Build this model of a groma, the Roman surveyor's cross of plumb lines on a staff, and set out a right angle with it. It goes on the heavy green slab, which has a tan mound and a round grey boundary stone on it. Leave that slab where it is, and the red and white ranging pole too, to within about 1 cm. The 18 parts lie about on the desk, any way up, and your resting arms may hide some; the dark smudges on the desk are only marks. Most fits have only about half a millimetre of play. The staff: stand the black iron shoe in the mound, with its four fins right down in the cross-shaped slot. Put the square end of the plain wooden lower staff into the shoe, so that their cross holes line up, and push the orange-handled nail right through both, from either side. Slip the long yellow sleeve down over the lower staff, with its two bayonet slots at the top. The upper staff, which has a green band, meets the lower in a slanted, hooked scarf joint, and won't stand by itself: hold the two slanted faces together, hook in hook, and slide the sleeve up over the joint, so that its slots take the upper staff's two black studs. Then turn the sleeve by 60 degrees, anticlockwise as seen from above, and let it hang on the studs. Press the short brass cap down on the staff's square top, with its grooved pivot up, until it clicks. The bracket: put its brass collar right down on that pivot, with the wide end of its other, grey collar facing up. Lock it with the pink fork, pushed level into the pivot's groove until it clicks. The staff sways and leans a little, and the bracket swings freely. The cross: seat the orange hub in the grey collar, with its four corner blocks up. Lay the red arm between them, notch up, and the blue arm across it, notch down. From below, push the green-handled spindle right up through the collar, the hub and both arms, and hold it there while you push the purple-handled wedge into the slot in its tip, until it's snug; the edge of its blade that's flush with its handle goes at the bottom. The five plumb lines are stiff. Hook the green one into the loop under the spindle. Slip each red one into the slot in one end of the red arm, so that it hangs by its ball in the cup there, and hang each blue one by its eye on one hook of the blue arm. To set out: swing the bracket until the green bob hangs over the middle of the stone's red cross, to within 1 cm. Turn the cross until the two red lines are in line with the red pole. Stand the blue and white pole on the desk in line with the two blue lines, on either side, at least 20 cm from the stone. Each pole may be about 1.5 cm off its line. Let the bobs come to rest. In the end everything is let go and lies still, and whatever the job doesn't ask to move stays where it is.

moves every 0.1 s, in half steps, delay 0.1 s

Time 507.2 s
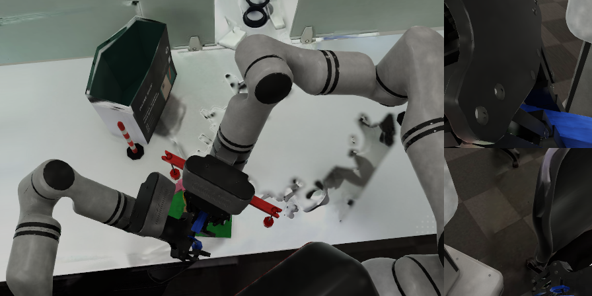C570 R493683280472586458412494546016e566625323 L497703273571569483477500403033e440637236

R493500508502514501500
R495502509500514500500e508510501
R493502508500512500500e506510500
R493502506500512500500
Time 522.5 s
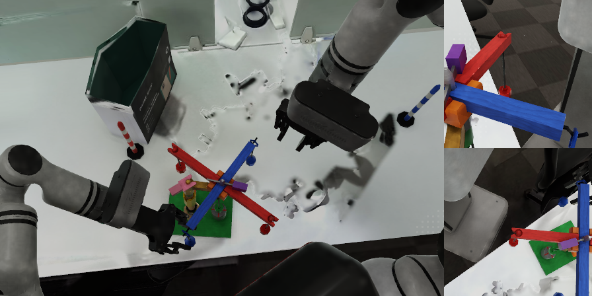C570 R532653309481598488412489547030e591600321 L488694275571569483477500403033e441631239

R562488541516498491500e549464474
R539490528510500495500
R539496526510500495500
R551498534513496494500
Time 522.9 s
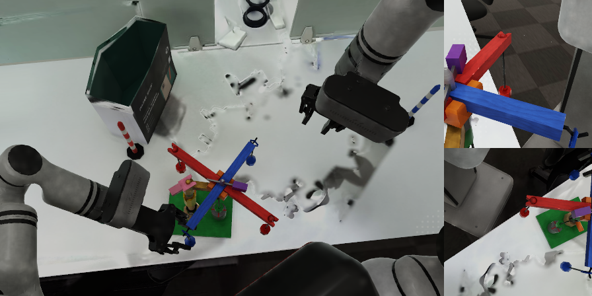C570 R542651316486599497411489544030e599595317 L488694275571569483477500403033e441631239

R563498541515496493500e551476468
R541498526510500495500e539474470
R541500526510502495500
R551506534513496494500
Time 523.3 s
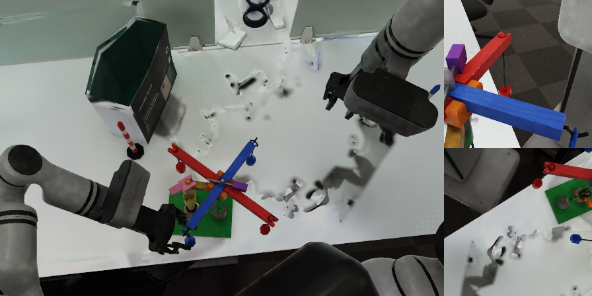C570 R552651322490599506409489540030e607592312 L488694275571569483477500403033e441631239

R562508541515498493500
R541504528510500495500
R541508526508500495500
R551512534513496494500e537494465
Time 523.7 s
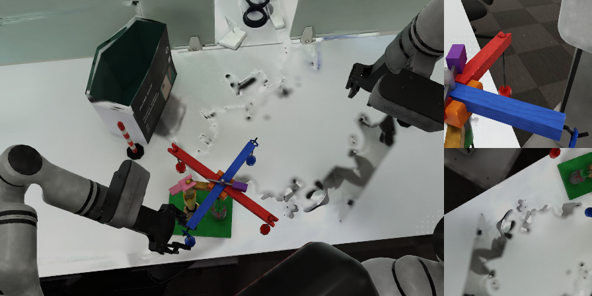C570 R562652329494599514408489537030e614591306 L488694275571569483477500403033e441631239

R562516539515498493500e542500462
R543512527510502495500
R542518525508502495500
R549518534513496494500
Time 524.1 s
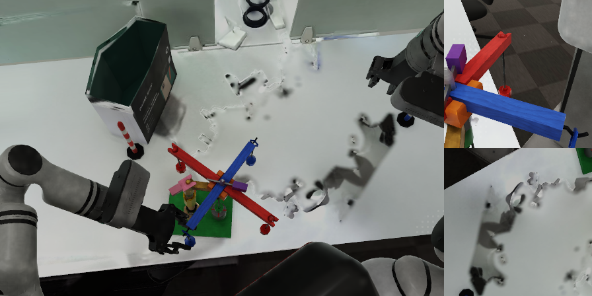C570 R572654336498597524407489534030e621592301 L488694275571569483477500403033e441631239

R559526535514498492500
R541520522506500496500
R540522519506498496500
R548526531512498496500
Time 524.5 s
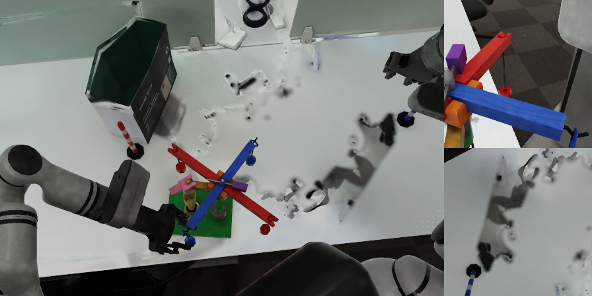C570 R582658342501595532405491530030e626598298 L488694275571569483477500403033e441631239

R556534532513498494500
R535524520508500497500
R533526521507500498500
R544530532512496496500
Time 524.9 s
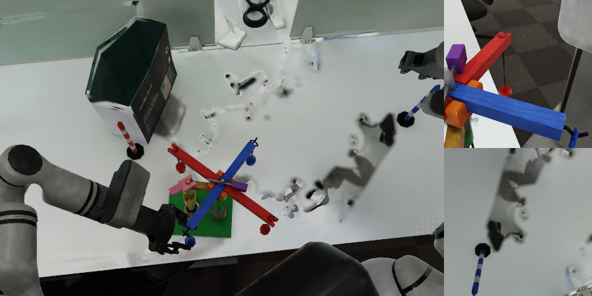C570 R591663348504592540404493528030e631606294 L488694275571569483477500403033e441631239

R554538533512498496500
R533526521507500498500
R532528518507500498500
R541536528512496496500
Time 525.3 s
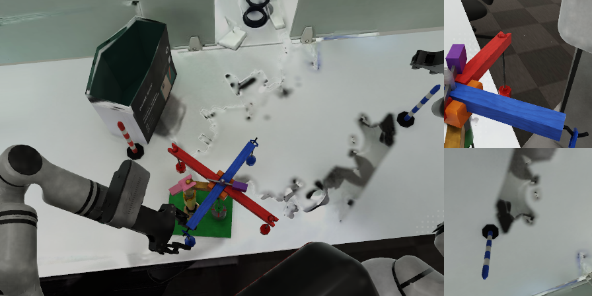C570 R600668354507588547403494525030e635615289 L488694275571569483477500403033e441631239

R551544530512498496500
R532532518507500498500
R532532517507500498500
R539540526510496495500
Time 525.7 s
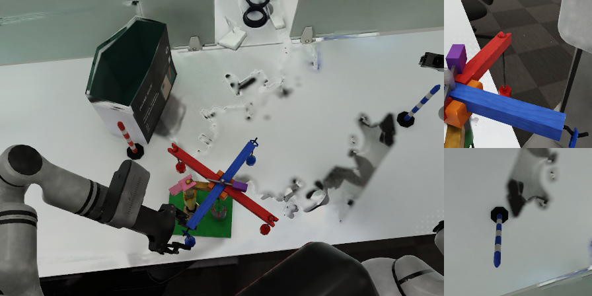C570 R608675359508584553403495523030e638623282 L488694275571569483477500403033e441631239

R548550527510498495500
R530534518507500498500
R530534516509502499500
R538542525511498498500
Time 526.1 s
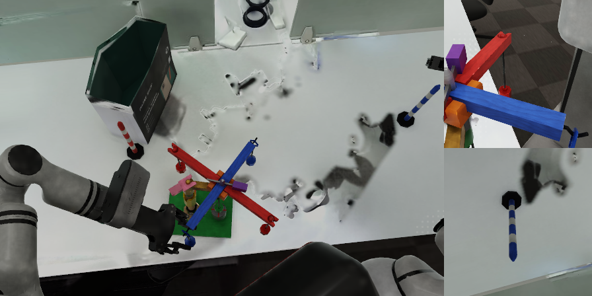C570 R616682364510580559402497520030e639630276 L488694275571569483477500403033e441631239

R545550523510498497500
R530536518507500498500
R523530513504500500500
R522528515505498498500e499512485
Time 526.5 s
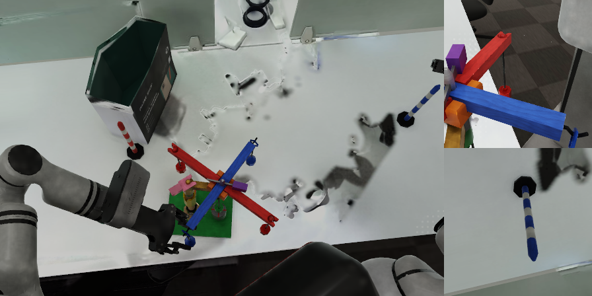C570 R623690369511576565402499518030e638637270 L488694275571569483477500403033e441631239

R524526511505500498500
R517520511
R514518508504500500500
R511514506
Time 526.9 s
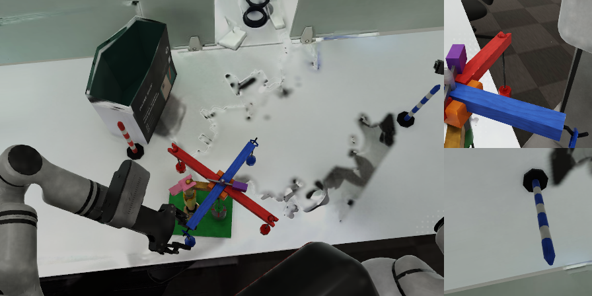C570 R627694371512574567402500518030e638639268 L488694275571569483477500403033e441631239

R509514504
R511512506503500499500
R509512505
R507512505
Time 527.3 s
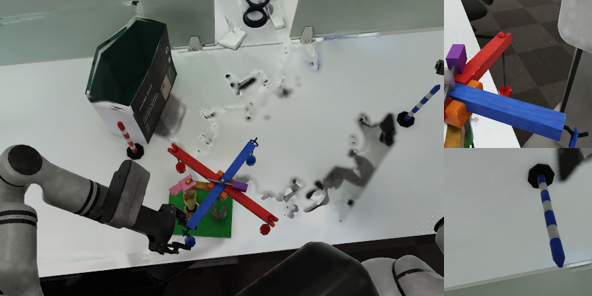C570 R629697373512572568401500517030e637641267 L488694275571569483477500403033e441631239

R505508504502500501500
R501504503
hold
hold
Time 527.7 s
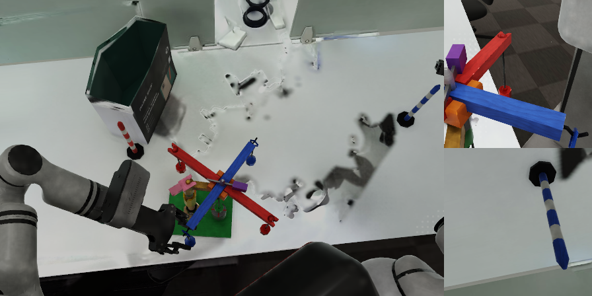C570 R630698374512571569401500517030e636643266 L488694275571569483477500403033e441631239

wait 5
R496522483510504497500
R490546464521508495500
R487550461518508498500
R489544466518508498500
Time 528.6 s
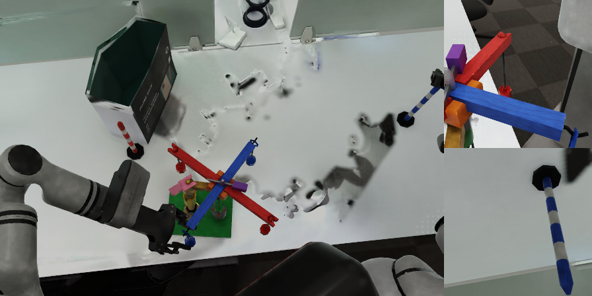C570 R629703369516564575402501520030e631652257 L488694275571569483477500403033e441631239

R490538470519508496500
R489544468515508499500e435550441
R493526480511506500500e455528460
R500524494504502500500
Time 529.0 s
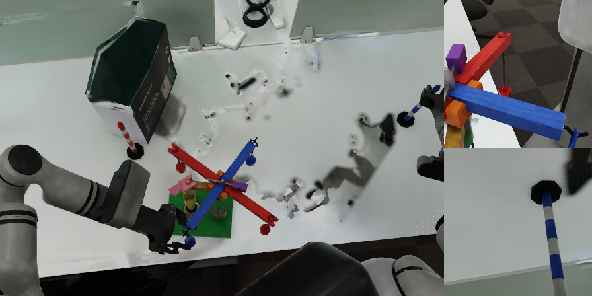C570 R627711364522554581403501525030e619664245 L488694275571569483477500403033e441631239

R501520509506502500500
R502518511
R498512512
R503508510504502500500
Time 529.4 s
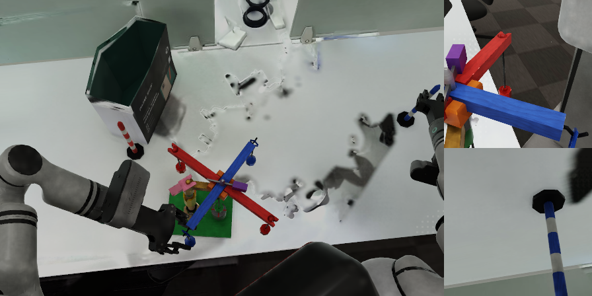C570 R628716364523552582404500526030e615667244 L488694275571569483477500403033e441631239

R501506509
R501508509
R503504514
R504502512
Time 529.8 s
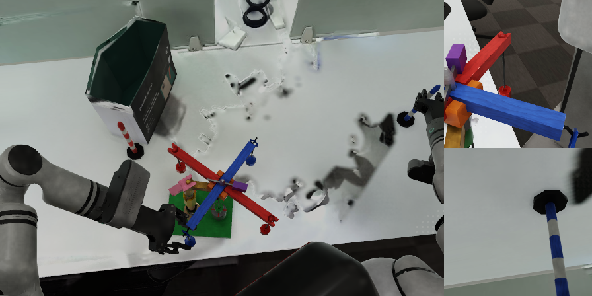C570 R628718366523551583404500527030e613669245 L488694275571569483477500403033e441631239

R501498509503500499470
R500496504503500499470e509494504
R499496502500500500483e511492504
R502496501498498499489
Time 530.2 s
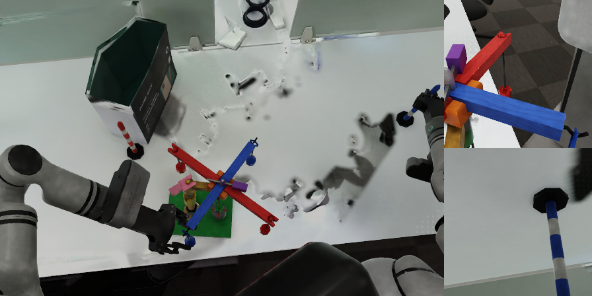C570 R628718367524550583404500527012e613669246 L488694275571569483477500403033e441631239

R504498501500500500489
R504498501500500500489
hold
hold
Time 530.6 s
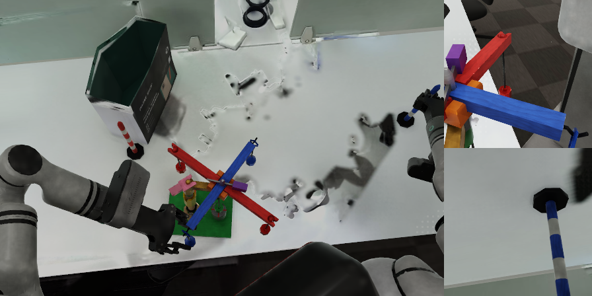C570 R628718367523551583404500527012e615668246 L488694275571569483477500403033e441631239

hold
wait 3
R487464499500496500490
R474432496500490500490
R452448492503480499490
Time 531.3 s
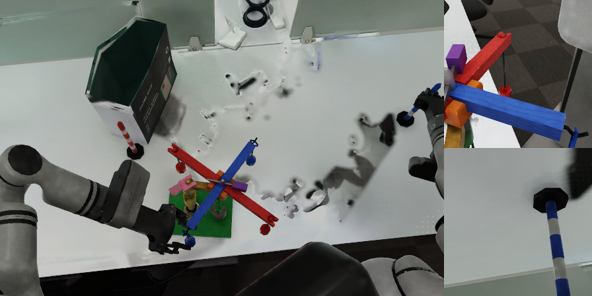C570 R626713367521551583403499525012e617666246 L488694275571569483477500403033e441631239

R439486485501476498490
R437500485500476500490
R436494488500474500490e527470495
R432498487500474500490e528468500
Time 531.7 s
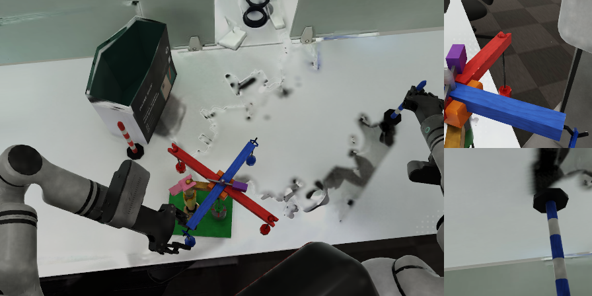C570 R614710364507551586400500508012e622660243 L488694275571569483477500403033e441631239

R436496488501476498490
R436496488501474498490
R430496488503472499490
R434498488502474501490
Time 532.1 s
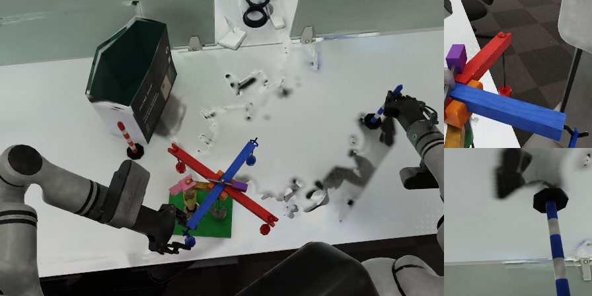C570 R600710362491551585401500489012e627655244 L488694275571569483477500403033e441631239

R434498488500476500490
R432498487500474500490
R430496488502474501490
R431496489502474501490
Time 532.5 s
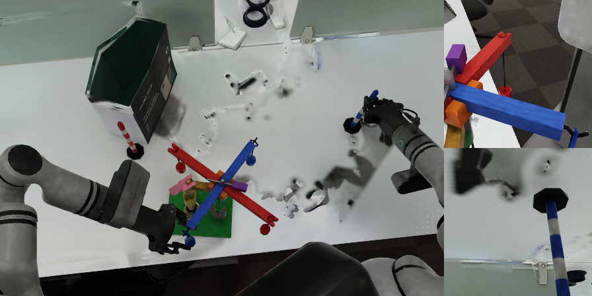C570 R588710359477551583404500474012e630652246 L488694275571569483477500403033e441631239

R428498488500472500490e521480540
R431498489500474500490e519480541
R433496490503474499490
R430498488503472499490
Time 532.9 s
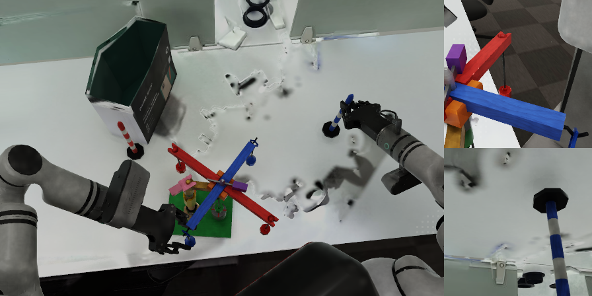C570 R572710356461551576411499454012e634648254 L488694275571569483477500403033e441631239

R431498489503474499490
R431496489500474500490
R428498488500472500490
R433496490502474501490
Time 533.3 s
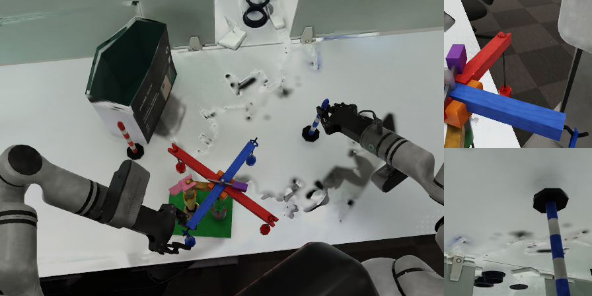C570 R557711353447552567421500438012e635646263 L488694275571569483477500403033e441631239

R436498488502476501490
R440498490502478501490
R448496491502480501490
R460496493500484500490
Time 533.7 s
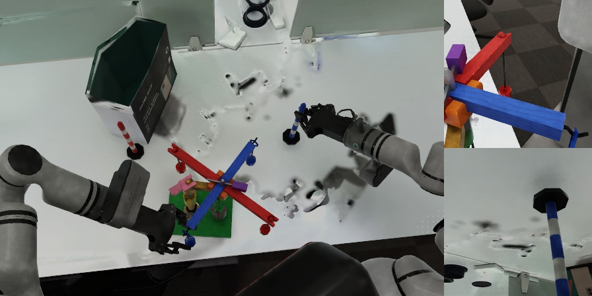C570 R545711350437551558433500426012e635645273 L488694275571569483477500403033e441631239

R472496496500488500490
R479504499502492501490
R484512498500494500490
R484512496
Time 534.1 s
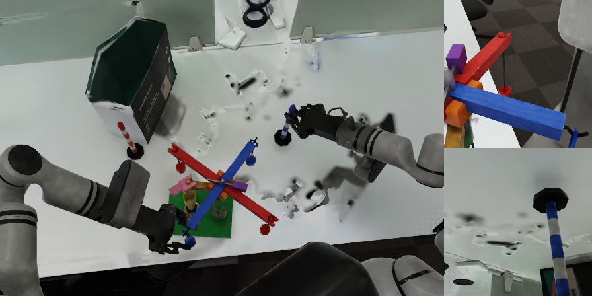C570 R540711349433551553438500422012e634644278 L488694275571569483477500403033e441631239

R484506498501496503490
R486508497501496503490
R486508497499494502490
R484508496
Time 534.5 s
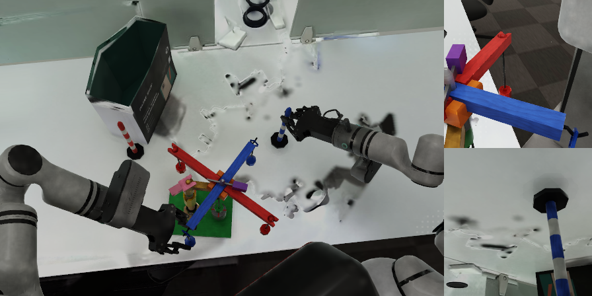C570 R538714349431551551440500420012e632646279 L488694275571569483477500403033e441631239

R489502500
R494500500
R496500499
R496498499
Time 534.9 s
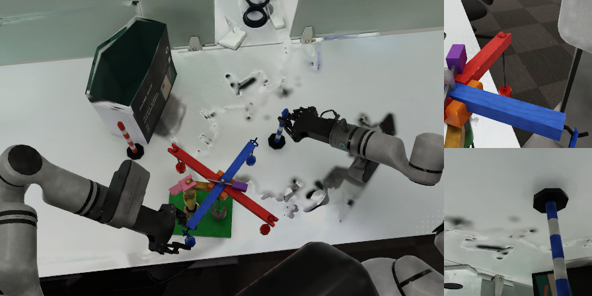C570 R537715348430551550441499419012e632646280 L488694275571569483477500403033e441631239

R496498499
R496498499
R496498499
R496498499
R496498499
R496498499
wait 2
R498506499
R501512498
R501512498
R500508500
R502508501
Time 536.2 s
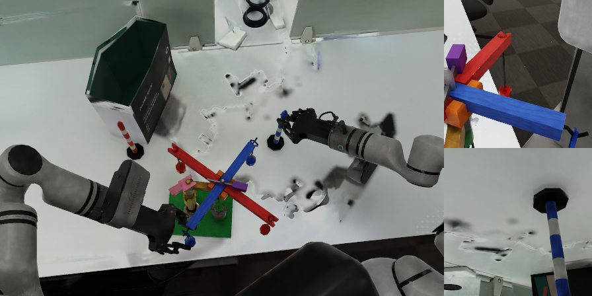C570 R537717348430551550441499419012e631647280 L488694275571569483477500403033e441631239

R502508501
R498506499
hold
hold
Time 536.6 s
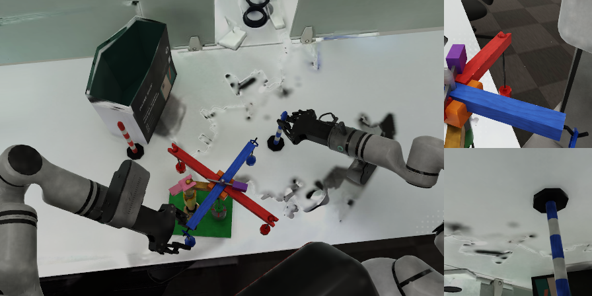C570 R537718348430551550441499419012e631648280 L488694275571569483477500403033e441631239

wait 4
R500500500502500501516
R500500500502500501516
R502500501500500500513
R506502502
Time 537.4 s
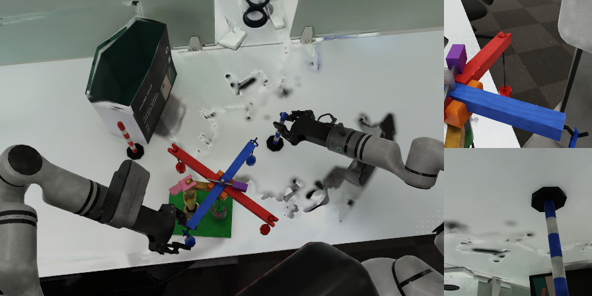C570 R536718348430550550442500419025e630649279 L488694275571569483477500403033e441631239

R506502502
R504502501
R504500501
R521488489
R539476476
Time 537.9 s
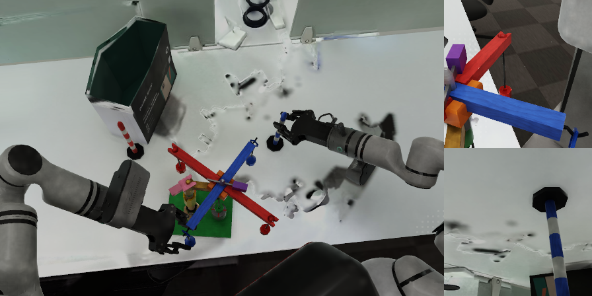C570 R537717347429550550442500418027e631648279 L488694275571569483477500403033e441631239

R550472474
R551472472
R532486484
R512498496
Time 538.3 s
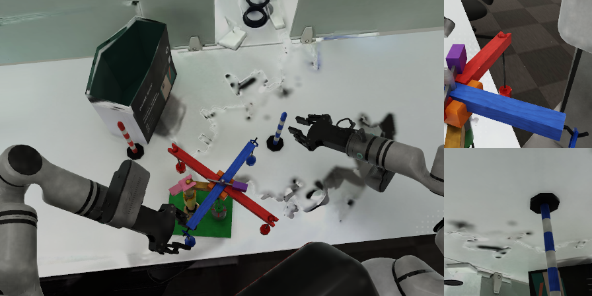C570 R544712342429550550442500418027e636641273 L488694275571569483477500403033e441631239

hold
R504500501
R506500502
R506500502
R506500502
R504500501
R503500503
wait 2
L479480505
L457460512
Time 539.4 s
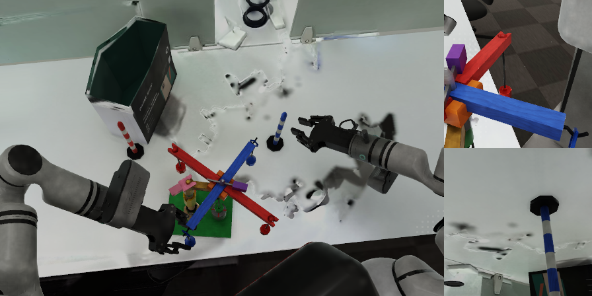C570 R545712342430551550442500418027e637640272 L487694275571569483477500403033e442630239

L452448514
L457450512e545456540
L481470506
L496490505
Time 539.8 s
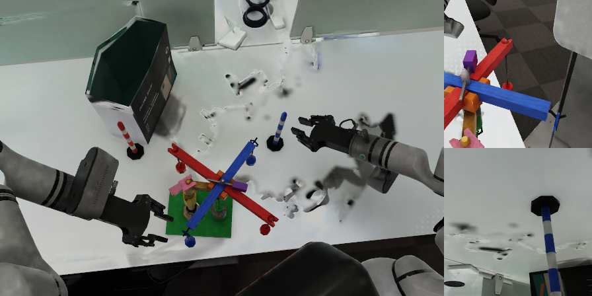C570 R545712342430551550442500419027e637640272 L478685277570570485478501402033e448623246

hold
hold
hold
hold
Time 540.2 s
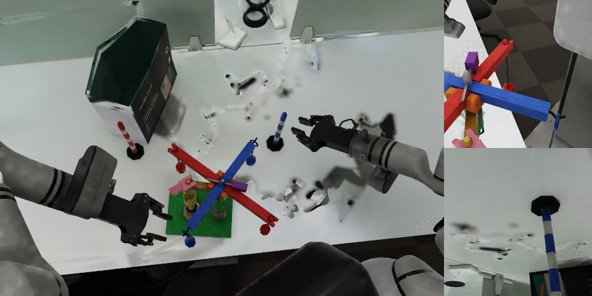C570 R545712342430551550442500419027e637640272 L478684278570570485478501402033e449622247

hold
hold
hold
hold
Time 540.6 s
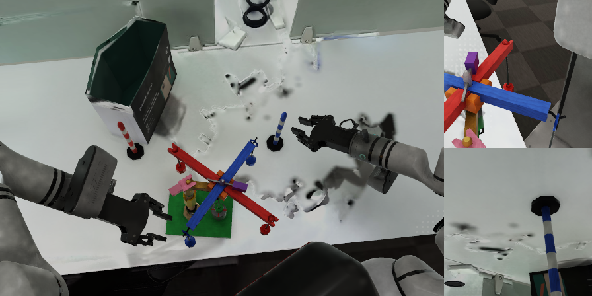C570 R545712342430551550442500419027e637640272 L478684278570570485478501402033e449622247

hold
hold
hold
hold
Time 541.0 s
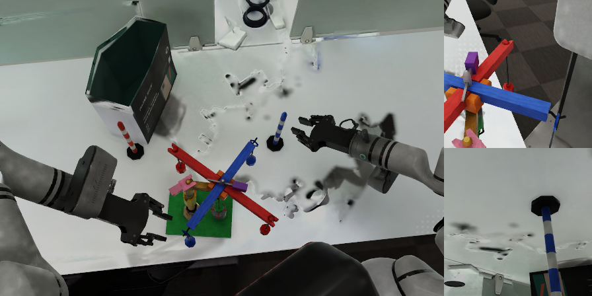C570 R545712342430551550442500419027e637640272 L478684278570570485478501402033e449622247

done
